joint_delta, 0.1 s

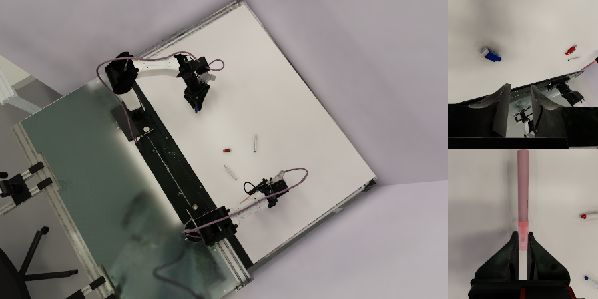R joints -6 94 57 -49 -9 -11, 255 -316 47, 9 15 -98, -8 99 14, 13. L joints -9 95 61 -48 28 -34, 260 166 85, 3 -47 -88, 38 -81 45, 36. Camera 129 -266 1318, 10 15 -98, 84 -55 0

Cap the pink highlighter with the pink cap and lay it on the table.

R472528500508570395487 L487482477517422425501
